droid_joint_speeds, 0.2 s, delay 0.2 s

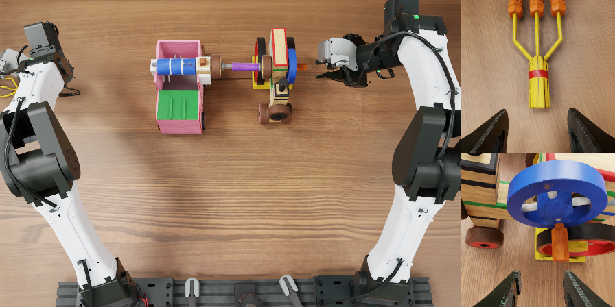R joints -6 127 108 -63 -48 -99, 468 -179 145, 18 72 -67, 97 0 25, 33. L joints 17 134 99 -27 -36 -47, 483 505 56, 19 67 -71, 96 -28 -1, 44. Camera 20 23 905, 32 0 -95, -2 -100 -1

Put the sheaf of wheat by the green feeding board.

[0.00, 0.00, 0.00, 0.00, 0.00, 0.00, 0.63, 0.08, 0.18, 0.10, 0.14, 0.02, 0.06, 0.53]
